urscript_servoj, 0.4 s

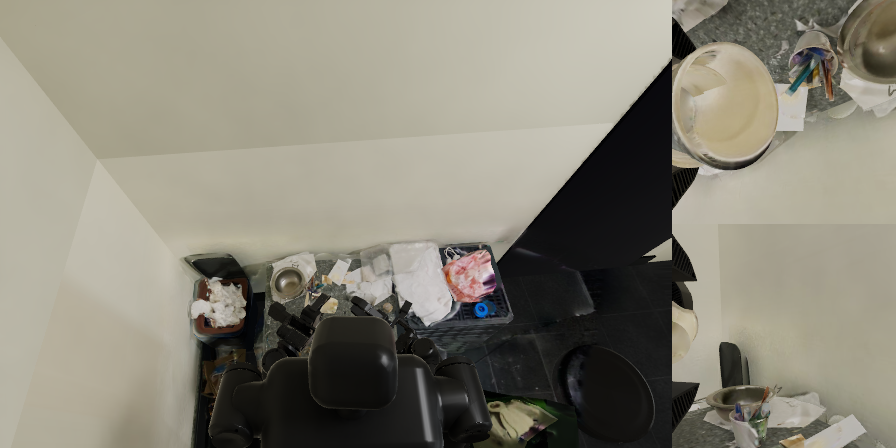R joints 11 -1 -7 -87 -66 54 31, 386 -41 191, 64 77 -4, -3 -2 -100, 77. L joints 22 5 -9 -117 89 23 37, 384 56 190, 67 -43 -60, 50 -33 80, 67. Camera -82 38 1495, 52 -2 -85, -3 -100 1
servoj([0.1876, -0.0108, -0.1255, -1.5211, -1.1566, 0.9498, 0.5387]) # right
rq_move(47) # right
servoj([0.3822, 0.0926, -0.1626, -2.0352, 1.5549, 0.3934, 0.6382]) # left
rq_move(75) # left

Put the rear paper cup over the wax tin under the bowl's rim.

servoj([0.1617, -0.0360, -0.0299, -1.4328, -1.2781, 0.8939, 0.5461]) # right
rq_move(61) # right
servoj([0.3895, 0.1192, -0.2050, -2.0734, 1.6640, 0.2428, 0.7178]) # left
rq_move(94) # left
